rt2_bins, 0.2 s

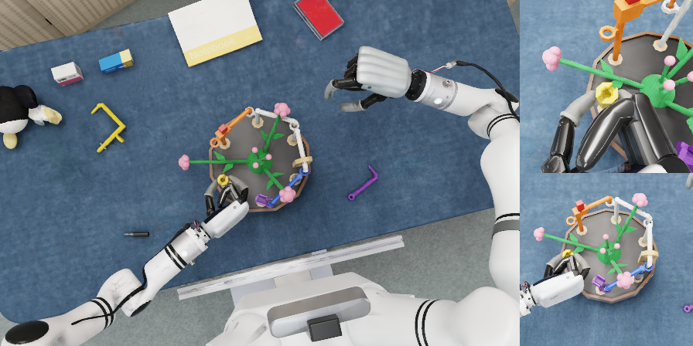R 401 -160 260, -36 75 -55, 46 65 60, 36, tips -22 99 119, -38 129 139, -30 83 79, -44 83 63, -60 81 54. L 315 106 121, 70 -1 -72, 0 -100 1, 23, tips 17 98 120, 42 120 139, 32 81 77, 43 81 61, 56 86 48. Camera 225 42 1008, 10 -2 -99, -24 -97 0

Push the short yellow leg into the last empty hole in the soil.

0 128 128 128 128 128 128 148 128 128 128 128 128 128 128 128 128 128 128 128 128 128 128 128 128 126 128 128 128 255 128 128 128 128 128 128 128 128 128 128 128 128 128 128 128
